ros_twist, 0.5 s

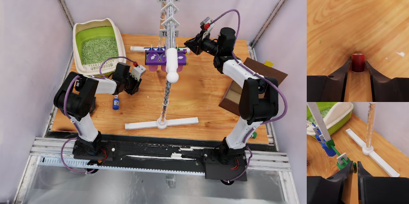R 486 -105 248, 59 80 -11, 80 -60 1, 5. L 348 149 22, 54 -44 -72, -64 -77 -1, 22. Camera -193 27 921, 46 2 -89, 6 -100 1

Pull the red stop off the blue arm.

right_twist: {linear: {x: 0.000, y: 0.000, z: 0.000}, angular: {x: 0.00, y: 0.00, z: 0.00}}
right_gripper: {position: 0.000}
left_twist: {linear: {x: 0.001, y: -0.001, z: 0.000}, angular: {x: 0.00, y: 0.00, z: 0.00}}
left_gripper: {position: 0.044}
